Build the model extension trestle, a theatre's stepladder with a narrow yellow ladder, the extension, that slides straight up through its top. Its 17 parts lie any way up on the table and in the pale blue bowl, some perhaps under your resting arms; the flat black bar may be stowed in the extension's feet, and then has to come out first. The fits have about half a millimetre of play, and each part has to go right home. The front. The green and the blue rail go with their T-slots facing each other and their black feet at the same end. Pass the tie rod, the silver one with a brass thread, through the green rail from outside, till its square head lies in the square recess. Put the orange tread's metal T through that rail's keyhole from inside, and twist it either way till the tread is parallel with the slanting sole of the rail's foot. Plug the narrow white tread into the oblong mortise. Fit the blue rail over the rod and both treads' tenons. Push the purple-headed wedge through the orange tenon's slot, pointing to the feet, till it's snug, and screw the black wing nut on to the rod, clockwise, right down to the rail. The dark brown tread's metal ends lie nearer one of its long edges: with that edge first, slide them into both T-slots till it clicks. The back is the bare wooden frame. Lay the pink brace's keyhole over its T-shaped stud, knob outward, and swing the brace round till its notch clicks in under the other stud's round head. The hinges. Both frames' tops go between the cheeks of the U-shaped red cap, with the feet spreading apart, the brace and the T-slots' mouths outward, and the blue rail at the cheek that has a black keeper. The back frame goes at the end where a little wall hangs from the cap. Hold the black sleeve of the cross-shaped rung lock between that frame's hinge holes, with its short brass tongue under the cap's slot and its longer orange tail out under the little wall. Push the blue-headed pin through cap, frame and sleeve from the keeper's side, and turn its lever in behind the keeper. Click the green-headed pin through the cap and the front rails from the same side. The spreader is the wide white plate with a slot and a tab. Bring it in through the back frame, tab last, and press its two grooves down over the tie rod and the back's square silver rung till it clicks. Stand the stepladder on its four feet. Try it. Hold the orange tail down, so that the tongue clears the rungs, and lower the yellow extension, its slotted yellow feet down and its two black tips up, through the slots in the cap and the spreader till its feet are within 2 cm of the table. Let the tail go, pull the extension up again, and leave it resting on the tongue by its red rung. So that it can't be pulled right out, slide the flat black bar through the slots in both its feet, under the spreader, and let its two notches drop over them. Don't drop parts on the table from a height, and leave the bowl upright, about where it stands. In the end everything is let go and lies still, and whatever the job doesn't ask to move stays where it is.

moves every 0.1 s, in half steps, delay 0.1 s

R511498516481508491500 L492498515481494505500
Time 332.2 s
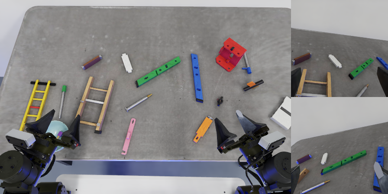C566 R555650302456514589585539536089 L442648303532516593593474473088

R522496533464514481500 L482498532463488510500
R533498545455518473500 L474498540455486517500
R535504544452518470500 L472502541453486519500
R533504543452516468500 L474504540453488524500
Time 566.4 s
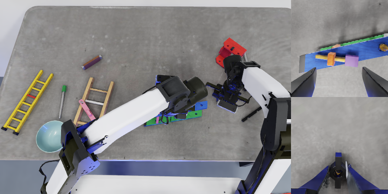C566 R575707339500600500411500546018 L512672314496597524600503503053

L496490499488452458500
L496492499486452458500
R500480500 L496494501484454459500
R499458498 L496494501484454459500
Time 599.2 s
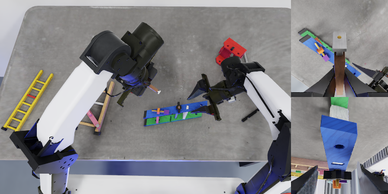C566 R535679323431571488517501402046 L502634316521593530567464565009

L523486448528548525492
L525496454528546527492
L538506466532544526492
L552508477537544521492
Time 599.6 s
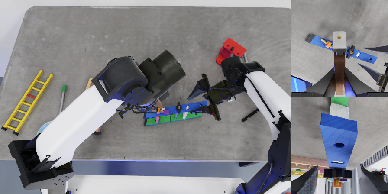C566 R535679323430571488517501401046 L506635308515591538586469540009

L568522490540542518492
L576530496542542517492
L584550502544538517492
L586564503544534517492
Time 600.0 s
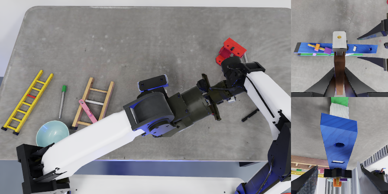C566 R535679323430571488517501401046 L519644305515583554597477508009

L579580507543526513492
L569590510540520510492
L549600513538514508492
L535602513535510507492
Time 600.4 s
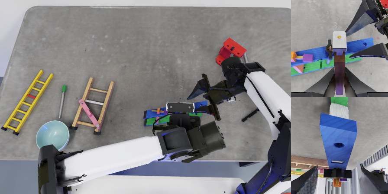C566 R535679323430571488517500401046 L530667305515568571599491488009

L514602515533506505492
L500604516530504502492
L483596519527500501492
L471588523525498499492
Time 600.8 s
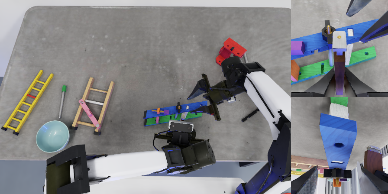C566 R535679323430571488517500401046 L528687307513558580599499484009

L470560527520496499492
L475540530513496496492
L491512519509498493492
L500500508505500495492
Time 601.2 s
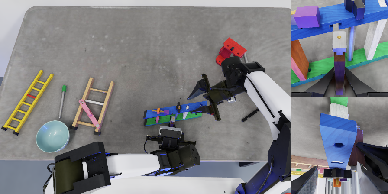C566 R535679323430571488517500401046 L521697311511551585599502486009

L505494503
L504494501
L504496499
L504496499
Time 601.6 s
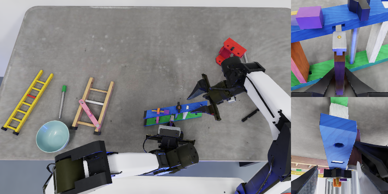C566 R535679323430571488517500401046 L522697311511551586599501486009

L502496499
L502496499
L502496501
L502496501
L504496499
L504496499
L504496499
L502496499
L502496501
L502496501
L504496499
L504496499
L504496499
L502496499
L502496499
L502496501
L504496501
L504496499
L504496499
R491510498 L502496501
R482518497 L502496501
R479520498 L504496499
R482516501 L504496499
R487512504 L504496499
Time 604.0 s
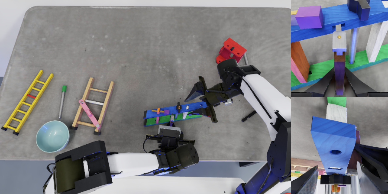C566 R532682322430571488517500401046 L522697311511551586599501486009

R488510501 L502496499
R488512501 L502496499
R487512499 L502496499
R485512500 L504496501
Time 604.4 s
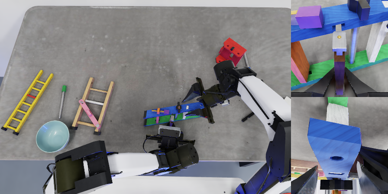C566 R530684321430571488517500401046 L522697311511550586599501486009

R490510501 L502496501
R494506502 L502496499
R499504502 L502496499
R498502501500498500460 L502496499
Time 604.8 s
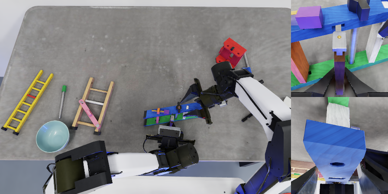C566 R530685321430571488517500401046 L522697311511550586599501486009

R498502501500498500460 L502496499
R498502501500498500468 L502496499
R498500501502500499476 L502496499
R498500501502500499476 L502496499
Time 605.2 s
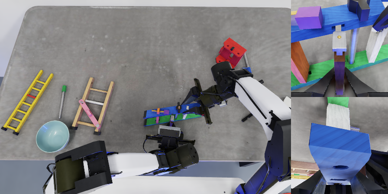C566 R530685321430570488516500401026 L522697311512550586599501486009

R499500502502498499476
hold
hold
hold
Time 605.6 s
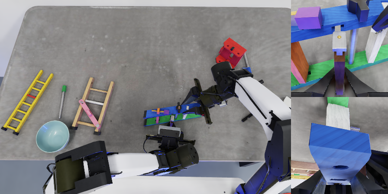C566 R530685321430571488516499401026 L522697311512550586599501486009

hold
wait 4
L499500502
L497498503
hold
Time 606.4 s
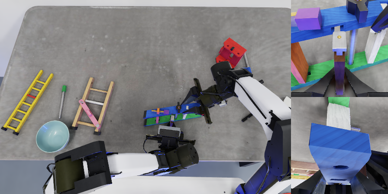C566 R529685322430571488517500401026 L522696311512550586599500486009

hold
hold
hold
L500502506502500499492
L499504511
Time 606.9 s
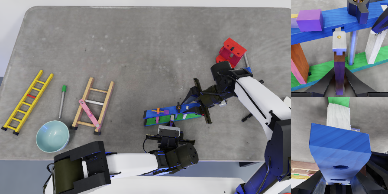C566 R529685322430571488517500401026 L522696312512549586599500486009

L499502513
L499502513
R501502496 L502502514
R500502494 L503502518
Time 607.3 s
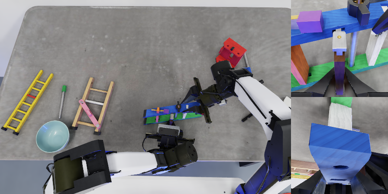C566 R529685323430571489517502401026 L522696313513549586599501485009

R500502494 L504504522
R500502492 L503502526
R500502494 L506500521
R500502494 L505498517
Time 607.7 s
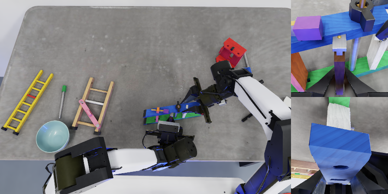C566 R529685323430571489517502401026 L522697316512549586599500486009

R502502493 L504496522501498498492
R500502494 L503496520
R500502494 L502496516504498499492
R501502487494500500490 L502492514503496497492
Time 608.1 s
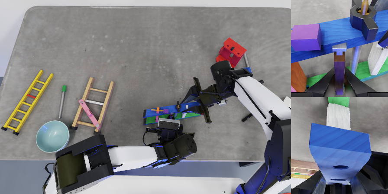C566 R529685322430571489517502401026 L522697318512549586599500486009

R501502481490500501490 L500490515505494496492
R499500475487500499490 L498488515505494495492
R500500471485500500490 L497484518507492494492
R499500467482500501490 L498482521507492494492
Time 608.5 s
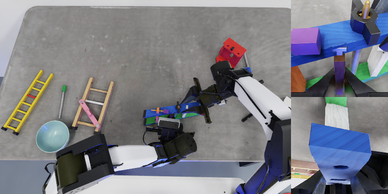C566 R529685322430571489517501401026 L522697319512549586599500486009

R498500461480500501490 L494480524509490493492
R498500461480500501490 L494480524509490493492
R498500457475498501490 L493476527510488493492
R497500451473498501490 L492474529510488491492
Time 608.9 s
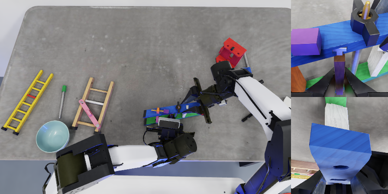C566 R529685322430571488517501401026 L522696319513549586599500486009

R495500445469498502490 L490472532512486490492
R496500439467500501490 L489470536512484490492
R494500435465498501490 L488466539514482490492
R500500500500500500490 L500500500500500500492
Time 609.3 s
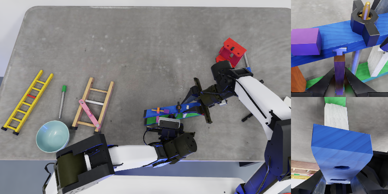C566 R530685322431571488517500401026 L523696319513549586599499485009

hold
R499502496
R498502494 L501498504
R498502494 L501498504
R498502494 L500494508503498497492
R498502494 L499490513507496496492
R498502494 L498486517509496495492
R500502494 L498486517509496495492
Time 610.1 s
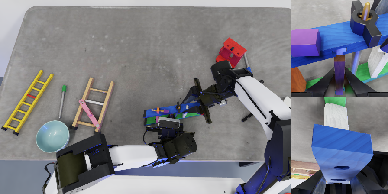C566 R529685322430571488517501401026 L523696319513548587599500485009

R500500485492500500490 L498484517509494495492
R500500479487500499490 L497480519509492493492
R499500473485500500490 L498478521510492493492
R499500467481500499490 L496476522510490493492
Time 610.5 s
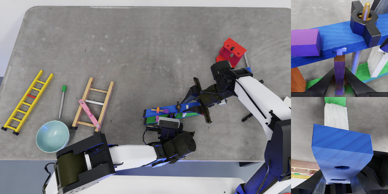C566 R529684322430571489517501401026 L523696319514547587599500485009

R499500461479498500490 L494474524510490491492
R500498456475498501490 L493472527512488490492
R500498454475498501490 L493472527512488490492
R498500449471500500490 L490470530512486490492
